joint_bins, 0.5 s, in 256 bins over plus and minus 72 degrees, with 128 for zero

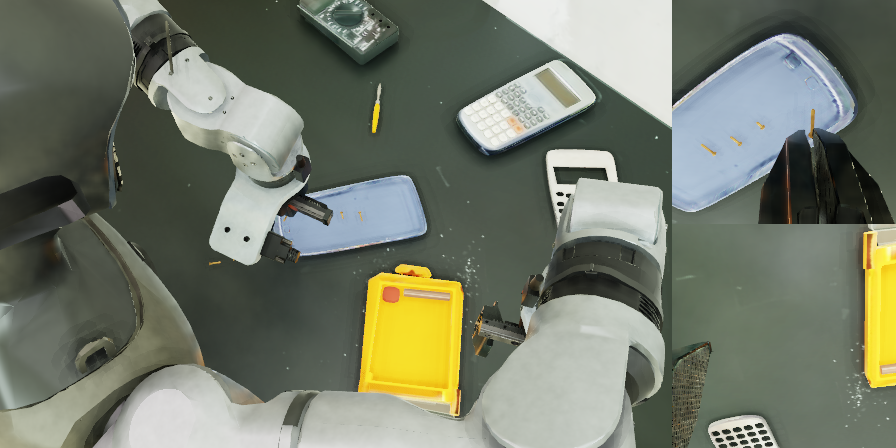R joints -115 -70 109 8 -79 -76 -13, 261 -222 110, -1 -1 -100, -50 86 0, 81. L joints -79 49 -83 -29 24 20 -83, 225 62 48, 15 6 -99, -35 94 0, 1. Camera 9 -247 695, 33 35 -88, 73 -68 0

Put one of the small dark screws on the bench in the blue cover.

128 128 128 128 128 128 128 255 113 93 124 185 111 143 131 0
